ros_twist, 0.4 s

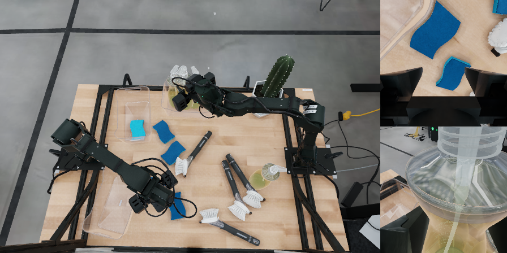R 230 58 263, 70 62 -35, 67 -75 1, 48. L -166 147 78, -5 -15 -99, 62 -78 9, 79. Camera -291 27 1039, 40 0 -92, 2 -100 1

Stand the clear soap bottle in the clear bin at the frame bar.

right_twist: {linear: {x: 0.031, y: 0.011, z: -0.170}, angular: {x: -0.01, y: -0.02, z: -0.19}}
right_gripper: {position: 0.004}
left_twist: {linear: {x: -0.010, y: -0.027, z: 0.002}, angular: {x: -0.11, y: 0.00, z: -0.47}}
left_gripper: {position: 0.080}
